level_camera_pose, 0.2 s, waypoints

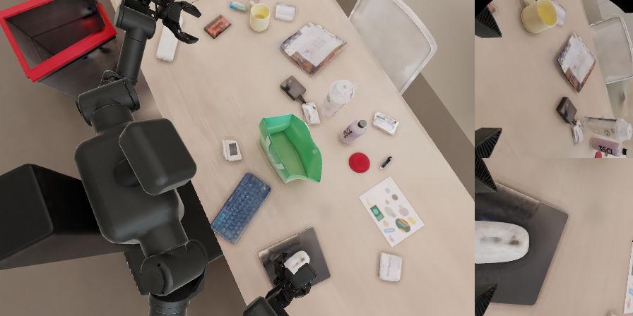R 223 1140 -113, 42 84 35, 65 -1 -76, 105. L -139 997 790, 81 58 -3, -7 3 -100, 108. Camera 1215, 0 97 25, 100 0 0
R556785222542584535565499424105 L465749448581558497493503400108

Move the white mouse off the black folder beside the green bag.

R556792221542584535564500423097
